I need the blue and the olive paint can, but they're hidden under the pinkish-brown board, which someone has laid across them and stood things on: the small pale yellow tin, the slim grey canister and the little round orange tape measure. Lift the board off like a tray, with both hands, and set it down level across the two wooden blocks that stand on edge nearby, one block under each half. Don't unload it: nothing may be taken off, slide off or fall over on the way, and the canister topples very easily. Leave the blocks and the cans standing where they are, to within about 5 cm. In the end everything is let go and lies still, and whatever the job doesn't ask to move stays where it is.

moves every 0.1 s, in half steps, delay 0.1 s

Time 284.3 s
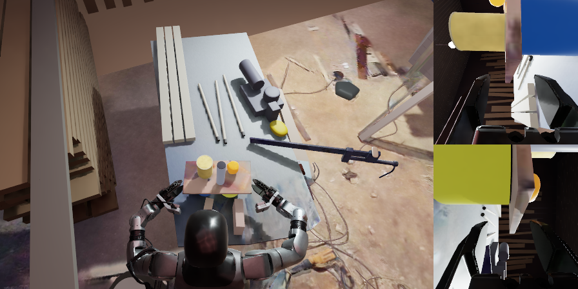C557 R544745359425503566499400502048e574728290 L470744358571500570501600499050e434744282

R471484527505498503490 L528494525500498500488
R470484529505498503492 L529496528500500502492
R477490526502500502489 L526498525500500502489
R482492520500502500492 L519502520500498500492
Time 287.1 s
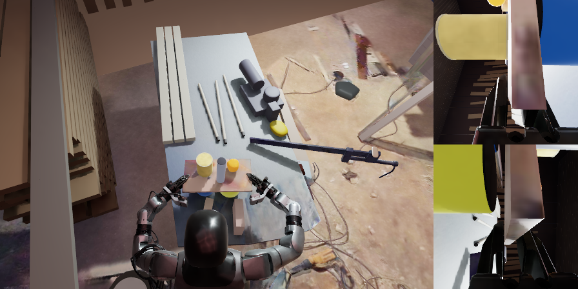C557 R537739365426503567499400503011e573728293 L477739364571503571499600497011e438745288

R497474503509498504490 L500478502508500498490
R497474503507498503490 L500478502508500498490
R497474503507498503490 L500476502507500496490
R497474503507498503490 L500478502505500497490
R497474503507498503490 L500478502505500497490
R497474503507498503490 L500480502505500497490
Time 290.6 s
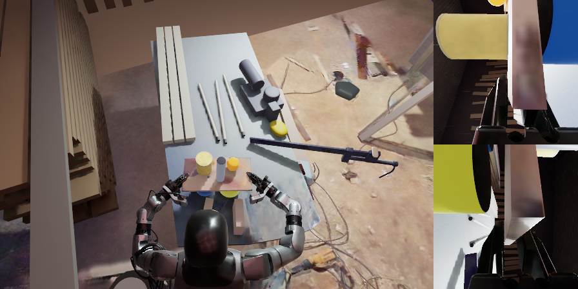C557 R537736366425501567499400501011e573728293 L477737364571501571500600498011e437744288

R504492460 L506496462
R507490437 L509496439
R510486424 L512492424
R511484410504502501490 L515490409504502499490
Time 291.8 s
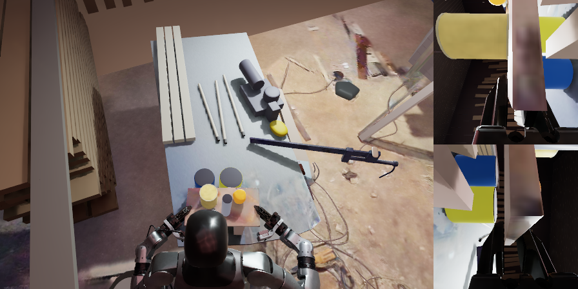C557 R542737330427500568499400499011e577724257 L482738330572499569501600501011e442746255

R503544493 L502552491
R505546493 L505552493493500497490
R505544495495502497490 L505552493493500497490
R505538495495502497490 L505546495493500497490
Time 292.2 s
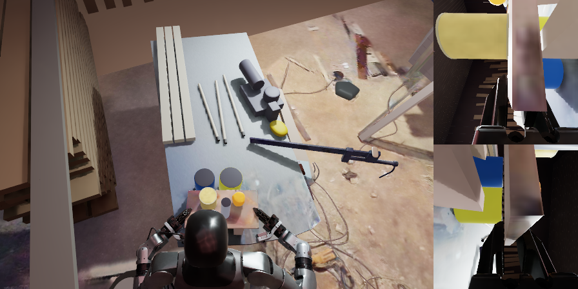C557 R542742329427500568498400498011e575727257 L482743330572497569502600502011e444747254

R503532495495500497490 L505540495493500497490
R503530495494502499490 L505536493492502500490
R503530495494502499490 L505534493492502500490
R503530495494502499490 L505532493492500500490
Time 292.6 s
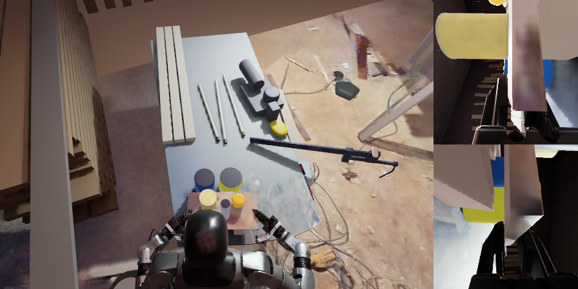C557 R542747329427502568497400499011e575729258 L482749330572497569503600500011e445748254

R503528495 L505530493494500499490
R503526495494502499490 L505528493492500500490
R503524495494502499490 L505526493492502500490
R503520495 L505522495494500499490
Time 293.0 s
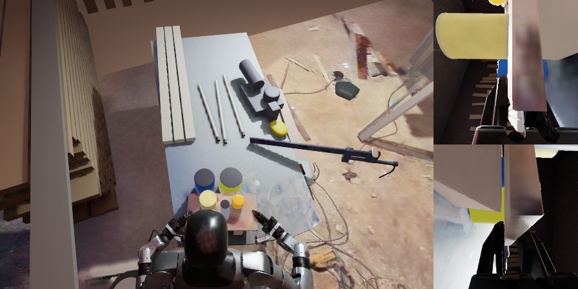C557 R542750329427503568496400501011e574730259 L482752329572498569503600499011e445748254

R503520495 L505522493
R503516495 L505518493
R503516495 L505516493494500499490
R503516493 L505518493492500500490
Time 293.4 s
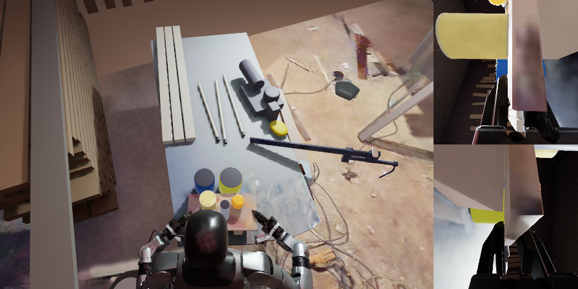C557 R542751329426503568496400500011e574730259 L482753330572498569504600499011e446748255

R503516493494502501490 L505518493492500500490
R505516493494502501490 L507518492492502500490
R505516493494502501490 L507516492494502499490
R503516493494502499490 L504518491492500500490
R503516493494502499490 L504518491492500500490
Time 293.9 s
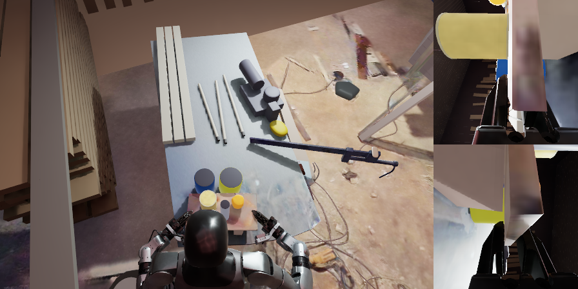C557 R542751330426502568497400500011e574731259 L482753330572498569504600500011e446748255

R503516493494502499490 L504518491492500500490
R503516493494502499490 L504518491492500500490
R503516493494502499490 L504518491492500500490
R503516493494502499490 L504518491492500500490
R503514493 L506516490492500500490
R503512495 L504516491494500501490
R501512496 L503514493494500501490
R501512496 L503514495494500501490
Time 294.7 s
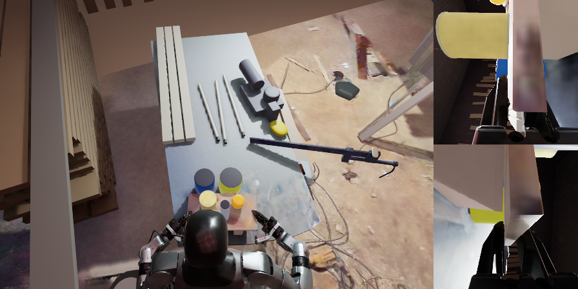C557 R542751330426502568497400500011e574731259 L482753330572497570504600499011e446748255

R501512496 L503514495494500501490
R503512495 L503514495495502503490
R503512495 L503514495495502503490
R501512496 L503514493494500501490
R501512494 L503514493494500501490
R501510494 L503514495495500503490
R501512496 L503514495495502503490
R503512495 L503514495495502503490
R503512495496502499526 L503514495495502503526
R501512496496500499525 L503514495495502503526
R501508496498500498518 L501512496495500503519
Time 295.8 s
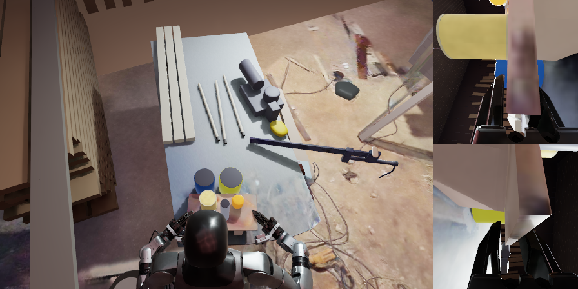C557 R542752329427503568497400502025e574731259 L482754329572498569505600498025e446748255

L500508498
hold
hold
hold
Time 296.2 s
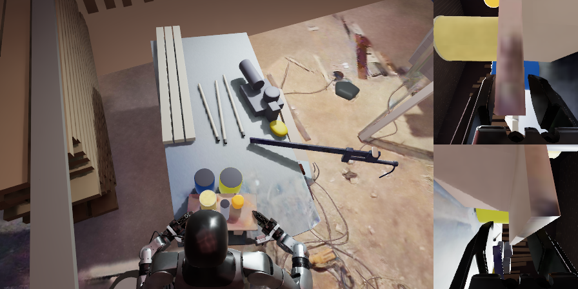C557 R543753329427505568497400503035e574730259 L483755329572500569504600496036e446748254

R507496494500500500515 L492496493500500500514
R514492489500500500515 L487494487502500500514
R528488478502500500523 L472490475502500500523
R538488469502500500516 L464486467503500497516
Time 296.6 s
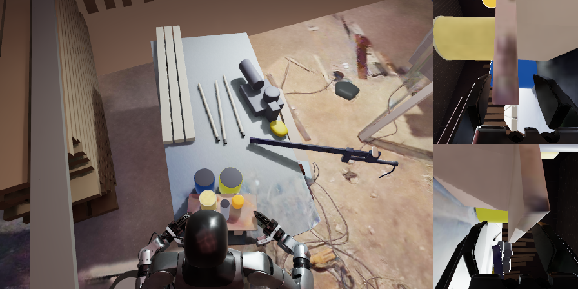C557 R543753328427505568497400503048e574730258 L482756328572501569503600495048e445747253

R543490464500500500523 L457486464502500498523
R543490464500500500516 L457484464503500497516
R537492471502502500510 L463488471503500497511
R528494479 L469490478
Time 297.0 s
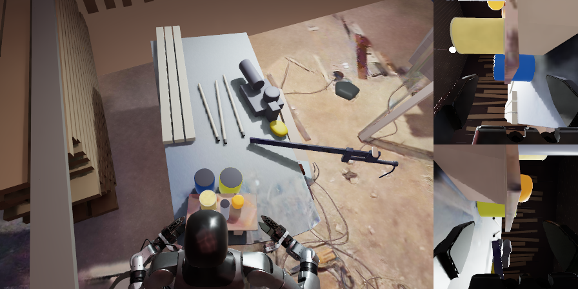C557 R551751321427504568497400503079e576725255 L475754321572500569504600496079e442742248

R516498490 L481496490
R509500496 L489500496
R506500499 L494500499
R504500499 L494500499
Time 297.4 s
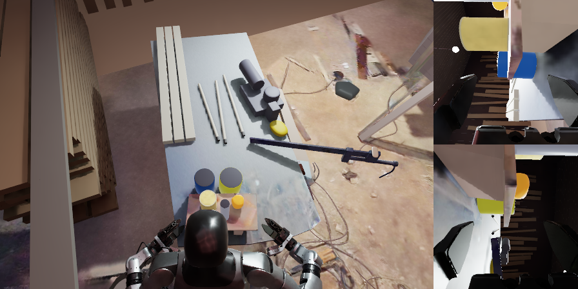C557 R553750319427503568497400502081e576723254 L472753319572499569504600497081e441740247

L496500499
L496500499
L496500501
L496500501
L496500501
L496500501
L496500501
L496500501
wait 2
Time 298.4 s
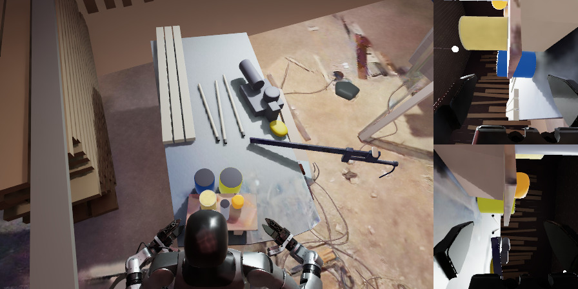C557 R554750319427504568497400502081e576723254 L472753319572499569504600497081e441740247

hold
hold
hold
hold
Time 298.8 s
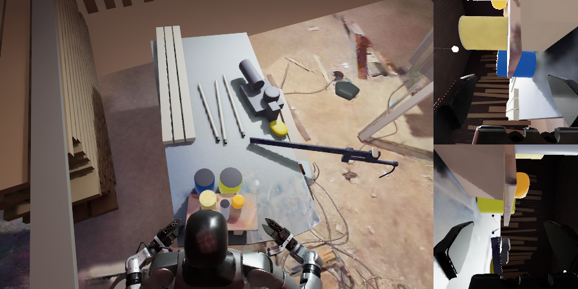C557 R554750319427504568497400502081e576723254 L472753319572499569504600497081e441740247

hold
hold
hold
hold
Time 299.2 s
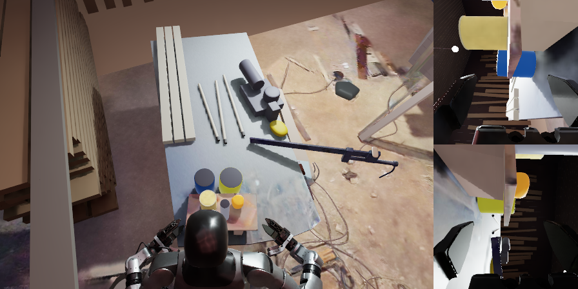C557 R554750319427504568497400502081e576723254 L472753319572499569504600497081e441740247

hold
hold
hold
hold
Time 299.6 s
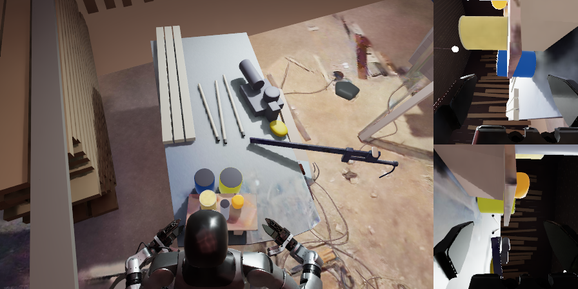C557 R554750319427504568497400502081e576723254 L472753319572499569504600497081e441740247

done
